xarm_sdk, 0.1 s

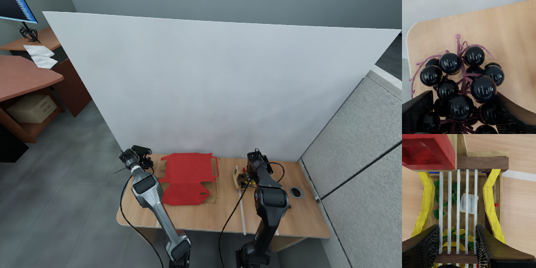R 389 -214 73, 13 -25 -96, -98 -20 -8, 38. L 415 452 48, 38 -3 -93, -16 -99 -3, 64. Camera -120 79 924, 69 3 -72, 8 -100 3
right.set_servo_cartesian([389.0, -214.1, 72.9, -175.1, -15.6, -79.9])
right.set_gripper_position(328)
left.set_servo_cartesian([415.2, 452.0, 48.4, -178.0, -22.1, -9.7])
left.set_gripper_position(546)

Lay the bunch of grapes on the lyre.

right.set_servo_cartesian([388.8, -214.3, 70.8, -176.5, -15.4, -79.5])
right.set_gripper_position(214)
left.set_servo_cartesian([413.9, 456.1, 63.5, -177.5, -22.4, -9.2])
left.set_gripper_position(339)
